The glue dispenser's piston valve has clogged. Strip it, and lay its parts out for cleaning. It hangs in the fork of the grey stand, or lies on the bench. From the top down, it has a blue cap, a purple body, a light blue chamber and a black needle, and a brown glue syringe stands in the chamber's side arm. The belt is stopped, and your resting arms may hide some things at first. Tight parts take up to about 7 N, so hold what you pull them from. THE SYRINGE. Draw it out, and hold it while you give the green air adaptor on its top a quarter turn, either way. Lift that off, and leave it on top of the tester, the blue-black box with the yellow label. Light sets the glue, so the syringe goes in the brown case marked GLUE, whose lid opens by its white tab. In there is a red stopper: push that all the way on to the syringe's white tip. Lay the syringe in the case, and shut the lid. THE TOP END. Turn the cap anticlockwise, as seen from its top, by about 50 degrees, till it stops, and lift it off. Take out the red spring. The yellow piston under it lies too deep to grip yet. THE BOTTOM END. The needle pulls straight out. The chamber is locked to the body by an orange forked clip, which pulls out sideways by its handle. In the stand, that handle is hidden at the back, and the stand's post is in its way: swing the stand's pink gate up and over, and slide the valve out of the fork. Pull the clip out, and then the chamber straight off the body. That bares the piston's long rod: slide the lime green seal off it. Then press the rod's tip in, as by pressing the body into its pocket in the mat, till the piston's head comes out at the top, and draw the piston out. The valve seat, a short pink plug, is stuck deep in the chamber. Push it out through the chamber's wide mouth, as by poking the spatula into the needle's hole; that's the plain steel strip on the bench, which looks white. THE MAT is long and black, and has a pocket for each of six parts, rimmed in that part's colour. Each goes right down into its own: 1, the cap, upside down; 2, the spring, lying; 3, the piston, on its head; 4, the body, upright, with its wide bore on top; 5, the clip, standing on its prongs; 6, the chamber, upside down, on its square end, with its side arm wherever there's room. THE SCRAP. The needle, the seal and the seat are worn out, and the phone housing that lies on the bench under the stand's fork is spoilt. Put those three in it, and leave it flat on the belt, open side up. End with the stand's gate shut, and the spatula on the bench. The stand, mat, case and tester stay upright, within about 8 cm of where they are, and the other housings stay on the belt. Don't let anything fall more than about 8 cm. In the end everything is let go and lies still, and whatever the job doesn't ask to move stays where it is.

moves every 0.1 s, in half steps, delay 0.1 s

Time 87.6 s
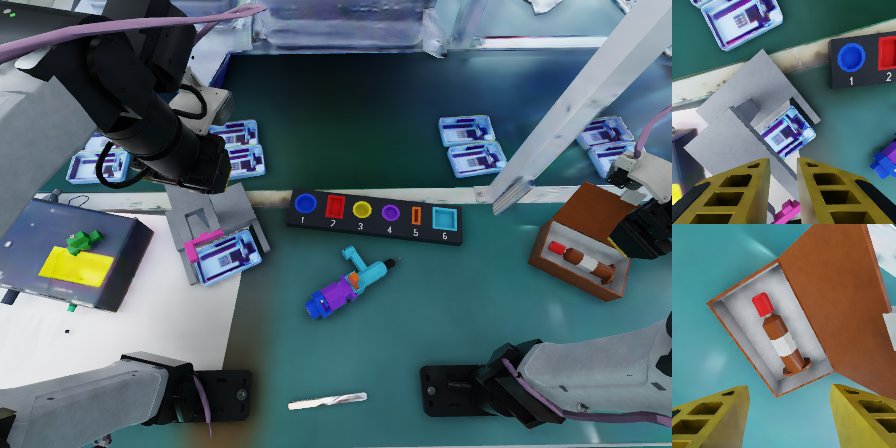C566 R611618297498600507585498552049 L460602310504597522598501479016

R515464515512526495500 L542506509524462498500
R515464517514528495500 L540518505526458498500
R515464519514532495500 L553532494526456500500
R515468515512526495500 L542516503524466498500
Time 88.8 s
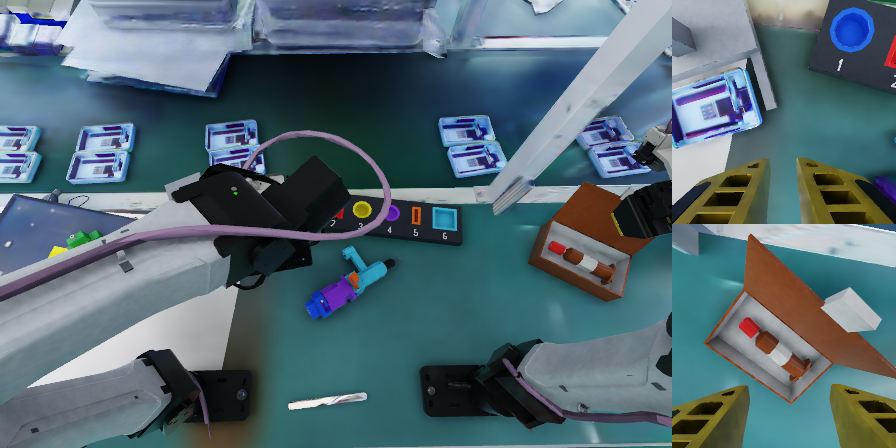C566 R612615301499599514598498518049 L476626294484593534597509521016

R522470534519534491500 L472546496529466514500
R522472536521536491500 L476532506527472512500
R522472538522538493500 L479522515526476508500
R520472537522538493500 L478514531524482508500
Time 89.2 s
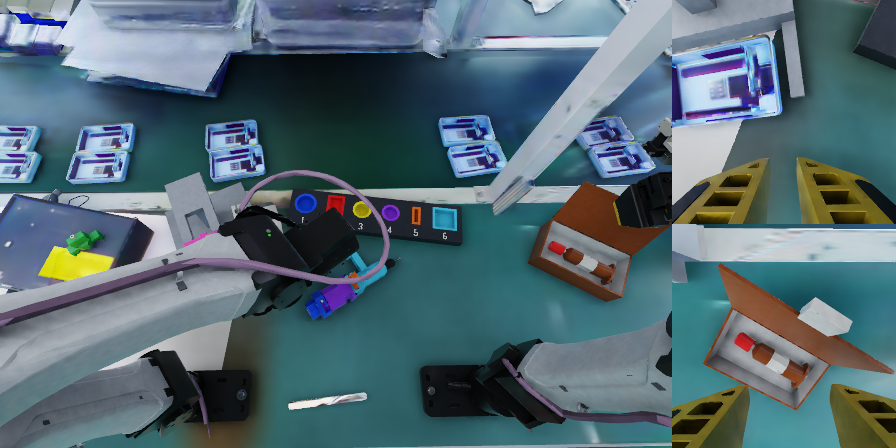C566 R614614304503598518600497500049 L471636289471588537592515536016

R516474533520532493500 L477510541520488507500
R514474529518528493500 L479502547518492505500
R512476525517522493500 L481500547516494505500
R511476521515520493500 L483500541512498507500
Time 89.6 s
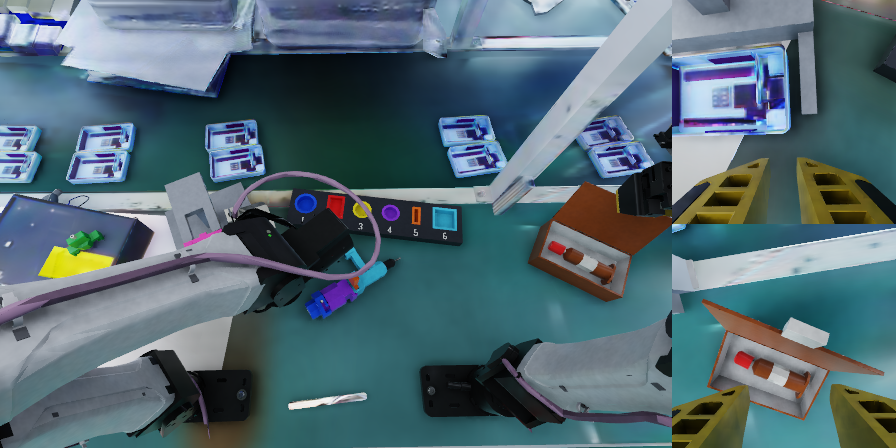C566 R616613306505597522599497487049 L469638293469587538590513543016

R509476519513516493500 L488498533509502509500
R509478521517522493500 L488496525509502509500
R510478525518532493500 L491494519509502509500
R510478527523540492500 L491494517509502509500
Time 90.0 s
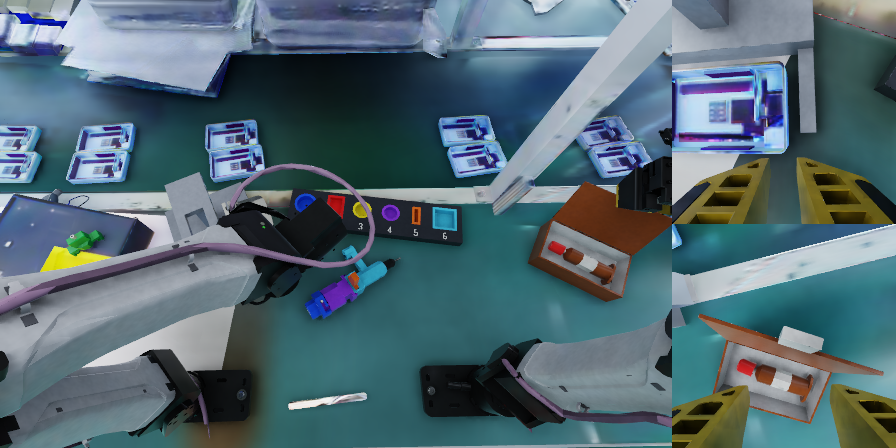C566 R615614307507597523598499478049 L468639295469587539590513542016

R512474529523544492500 L491494515509500509500
R514474525525546492500 L491494515509500509500
R518474523525548492500 L491496511508500507500
R519476517521536489500 L493496510506500504500
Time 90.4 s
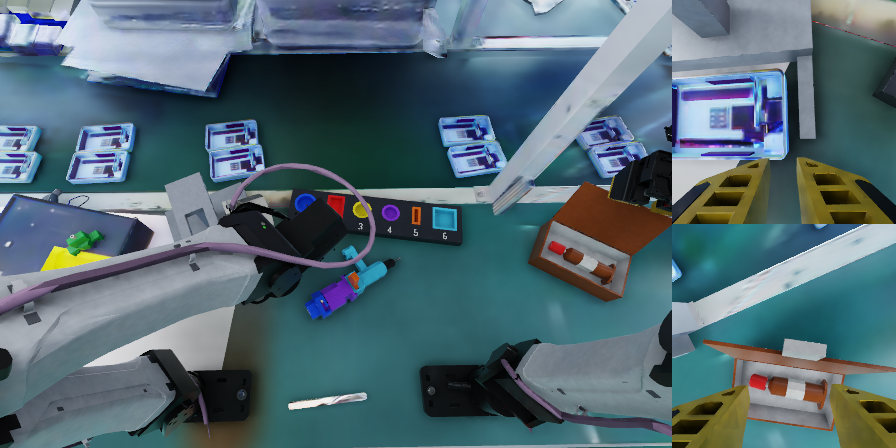C566 R615614309510596527592502460049 L468638296467585542589514543016

R519474517517524489500 L496498506
R519472515513514487500
R519472513511510487500
R517472513509508487500
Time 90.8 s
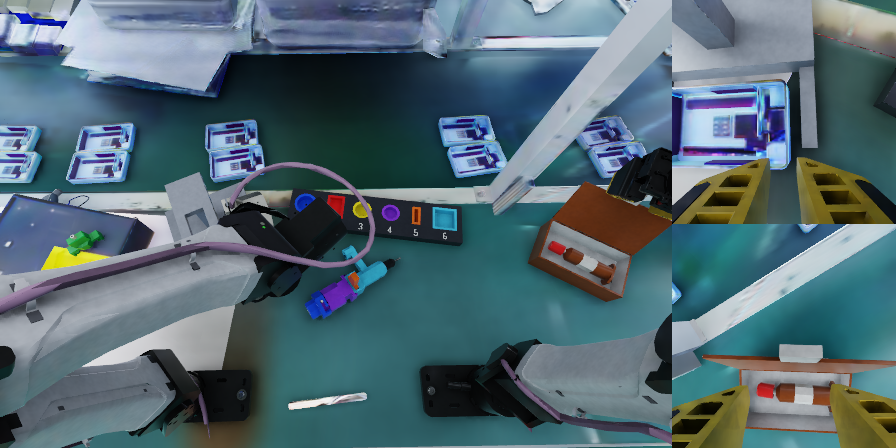C566 R615615310512595529588503454049 L467638297466584543589514543016

R515474511509506487500
R513476511509506489500
R512482507507504490500
R508492505
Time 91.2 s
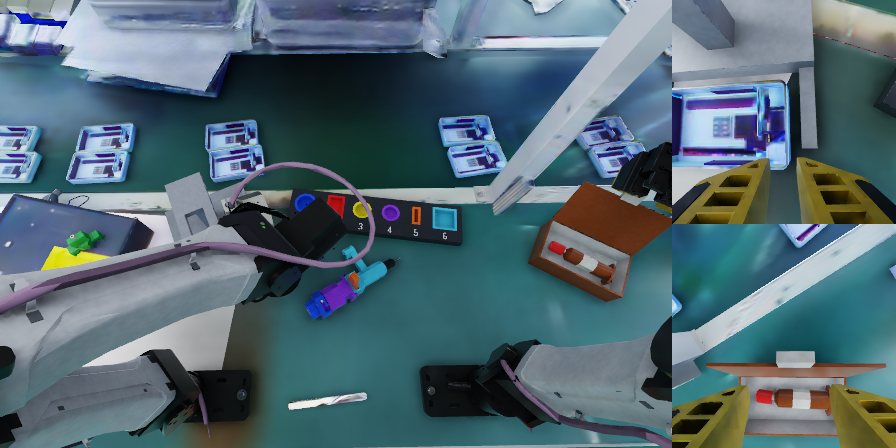C566 R616611311518593532587500451049 L467638297466584543589514543016

hold
hold
hold
R498504498
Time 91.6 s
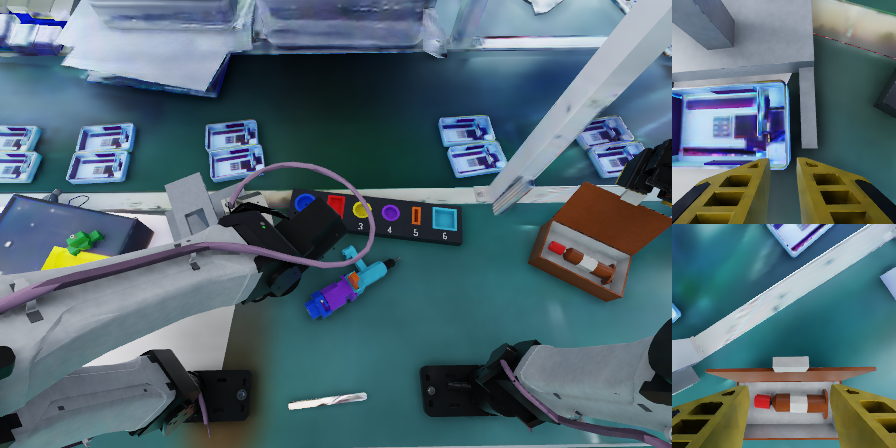C566 R617611312519593533587500450049 L467638297466584543589514543016

R498504498
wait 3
R504512502 L498510504500500496500
R508518505 L493518510503500492500
R510522507500502502500 L493520514503500490500
R511526509 L501516516505502488500
R511528509 L511508519505504486500
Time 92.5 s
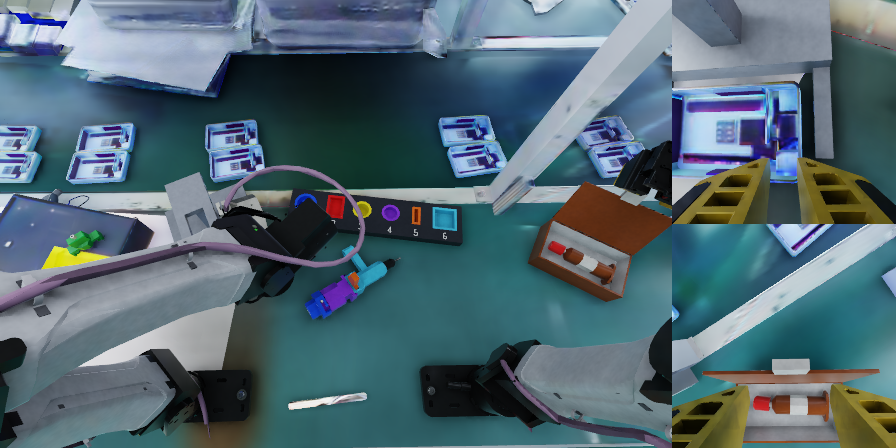C566 R617613312519593533587500450049 L464641298466584542589514544016

R509528509 L513508519505504486500
R509526509 L509508519505502486500
R509524509 L505512520507502488500
R507520509 L505512520507500490500
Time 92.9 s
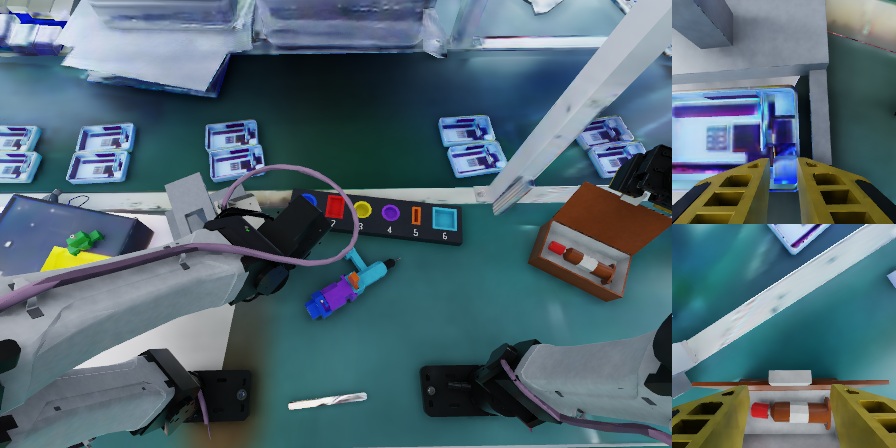C566 R618615313519593532587500450049 L464642299469585543590511542016

R506516506 L503512518507498492500
R504512504 L501512514504498494500
R504510504 L500508506
R504510502 L506500506
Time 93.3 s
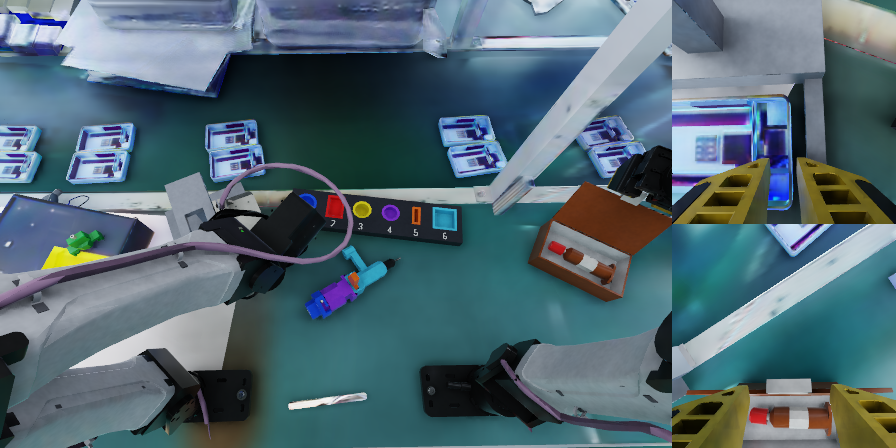C566 R619616313519593533587500450049 L464644301472585545590507543016

R502508502 L508498507
R500504500 L506498504
R500500500 L504498502
hold
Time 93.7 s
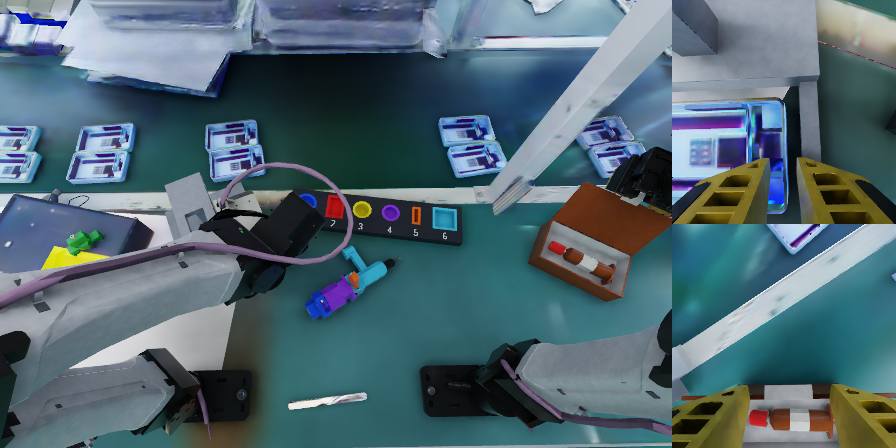C566 R619618314518593532586500450049 L465643301473584546590506543016

hold
R500500500500500500474 L502500498500500500484
R500500500500500500474 L502498498500500500484
R500500500500500500485 L502498500500498500495
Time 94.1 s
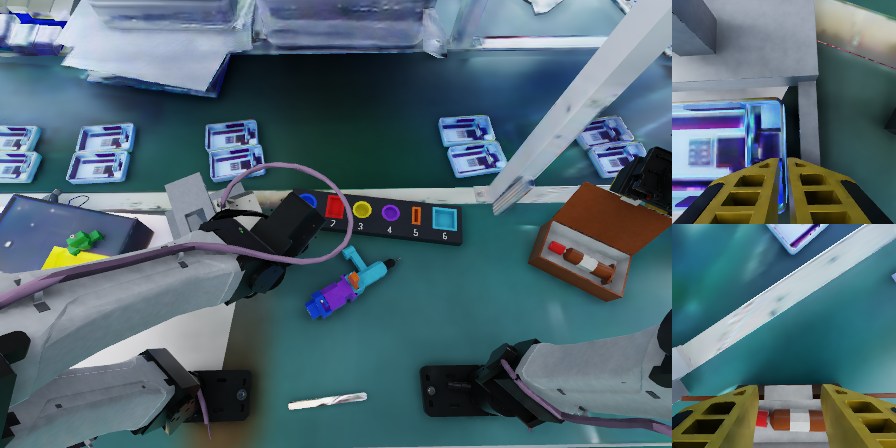C566 R619618314518593532586500450032 L465644301473585546590506542003

hold
hold
hold
hold
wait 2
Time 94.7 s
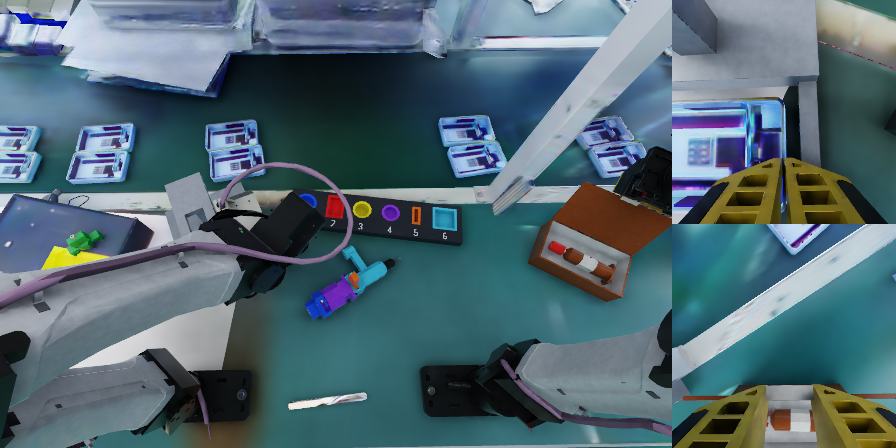C566 R619618314518593532586500450026 L465644301473585546590506543001

hold
hold
hold
hold
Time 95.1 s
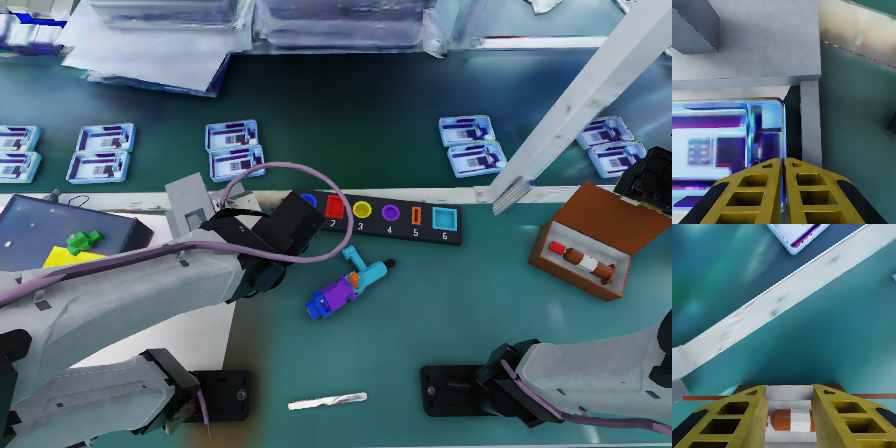C566 R619618314518593532586500450026 L465643301472585545590506543001

R488492473 L509484485498502506499
R476486446 L516470467495502512499
R473486450 L514472469495502512499
R462490433 L505472460495498512499
R453500421494500504500 L499474452497496514499
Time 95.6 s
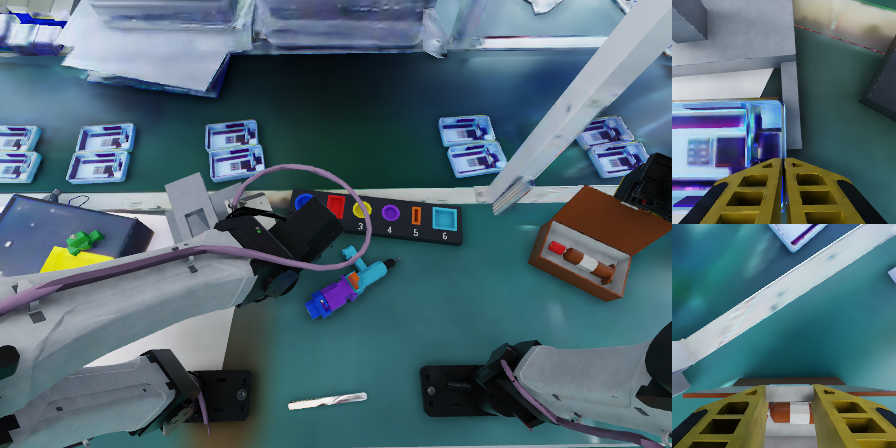C566 R617616310520591535586500450026 L469640297472586544591509541001

R446514406494500506500 L505472448499496512499
R441526400490500505500 L511472453501496508499
R444546404487498507500 L507474486502494506499
R446564408487500509500 L505476514502494506499
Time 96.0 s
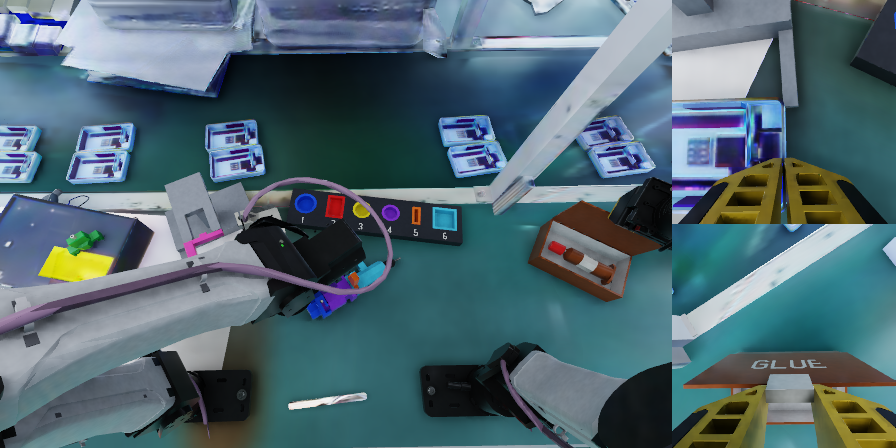C566 R610616299523590538586500449026 L474637290471586542591512539001

R451578421485498511500 L517480545502500504499
R457586429483498511500 L526484562500508504499
R466586442483498511500 L530486564500512504499
R475580458485498509500 L539488569500518502499
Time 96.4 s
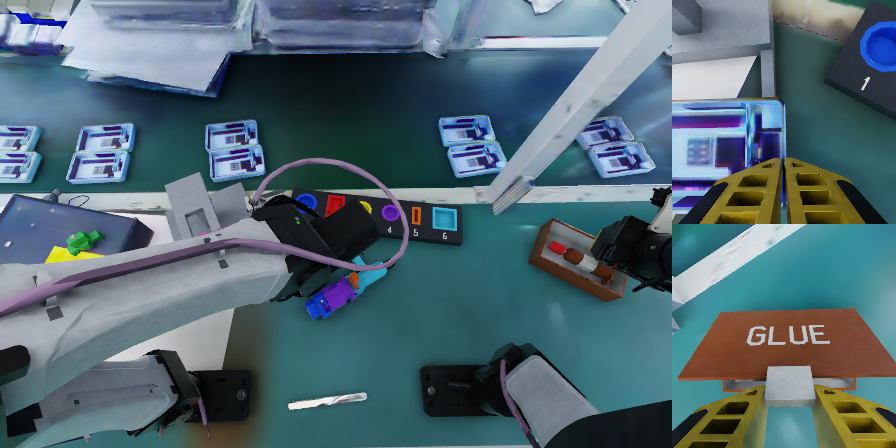C566 R604625289520591535586501449026 L478634298470586542591512540001

R486568475492498503500 L547490571498522500499
R499556486498500498507 L551494576498524500499
R503538492 L538496555498520500499
R504520496 L540498555498522500499
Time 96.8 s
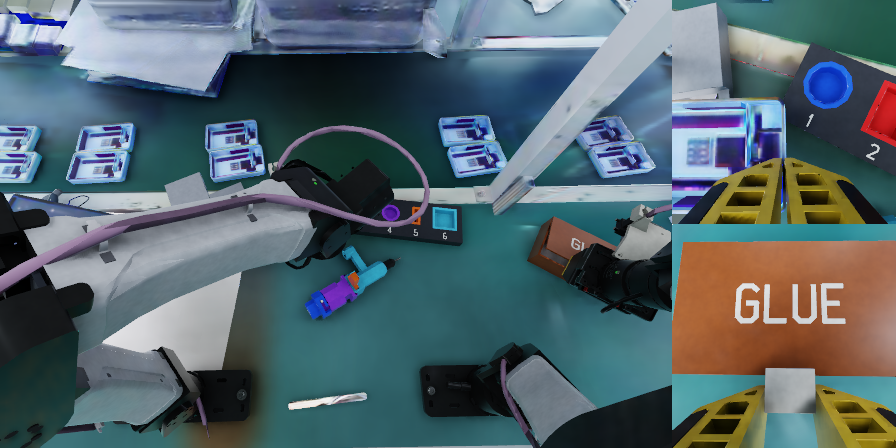C566 R601635285518593531586501449026 L485632308473586544593512534001

R506504500 L544498559496522500499
R506500502 L553496574496524500499
R506498500 L542498557498520500499
R506498500 L540500555500522500499
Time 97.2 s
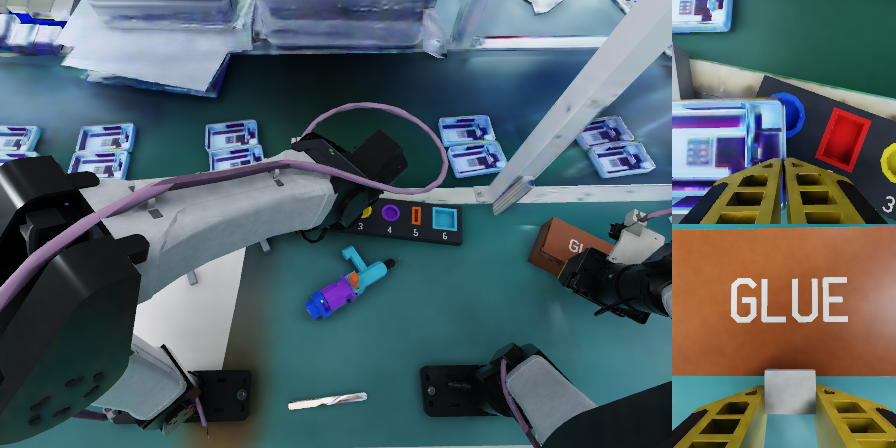C566 R601637285518593531586500449026 L492631318477586545596512525001

R506498500 L542502557500522500499
R506498502 L553502574500522500499
R506498502 L542502559500518498499
R506498502 L544504559502518498499
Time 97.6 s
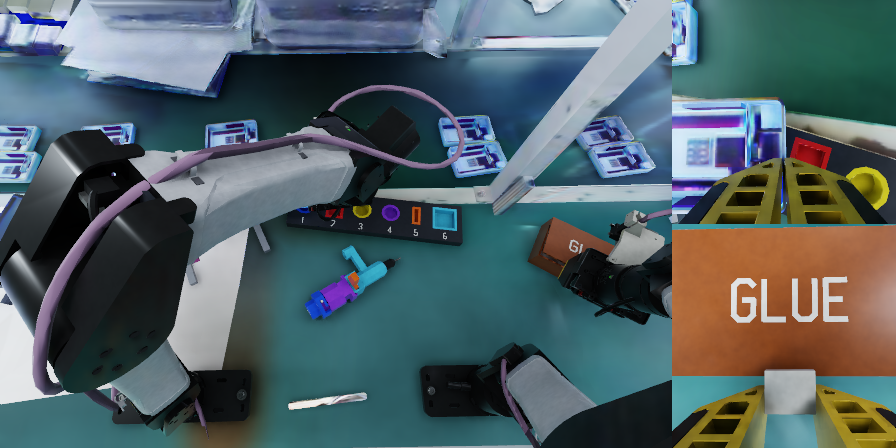C566 R601637284518593531586501449026 L499632328481586547598512516001

R506498502 L546506559504518496499
R506498502 L555510572504518496499
R504498502 L542512555502514498499
R504498502 L544514557504514496499
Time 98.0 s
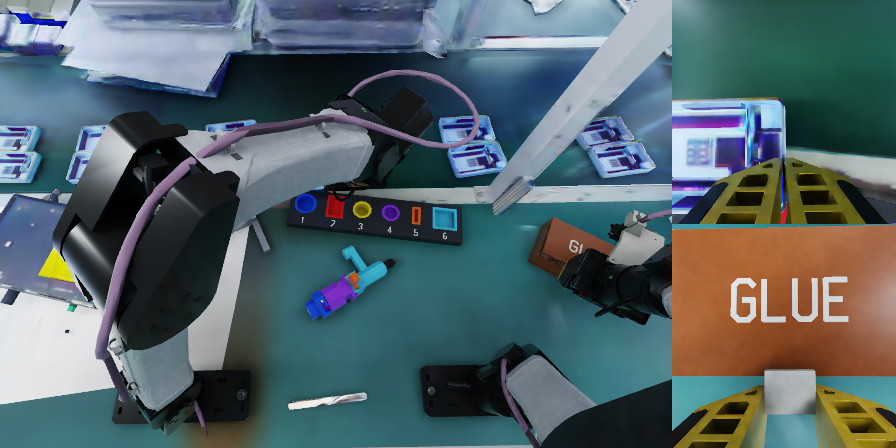C566 R601637284518593531586501450026 L505633335485586549599512510001

R504498502 L548516559504512494499
R504498502 L554518566507512492499
R504496504 L539516549505510492499
R504496504 L531518540505508492499
